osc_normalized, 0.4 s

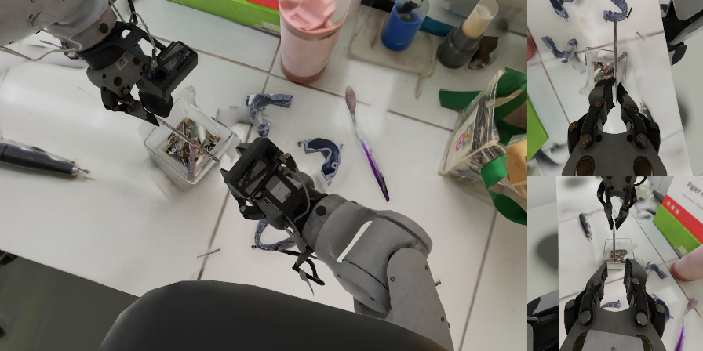R 351 107 147, 31 86 -40, 93 -36 -5, 30. L 389 238 119, -35 -55 -76, -93 31 20, 3. Camera 187 16 1004, 18 6 -98, 29 -96 0

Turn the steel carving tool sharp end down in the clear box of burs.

[0.006, 0.072, -0.012, -0.005, 0.015, 0.067, 0.53, 0.002, -0.005, 0.000, -0.012, -0.004, 0.007, 1.00]
